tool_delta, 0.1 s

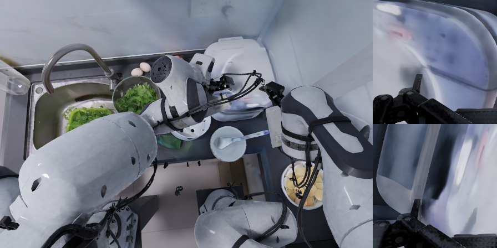R 284 705 271, -32 75 58, -36 -66 66, 88. L 125 711 292, 54 83 16, -79 56 -23, 88. Camera 913, 0 97 24, 100 0 0

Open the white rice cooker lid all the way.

R503513496499501500500 L500491494501500500500
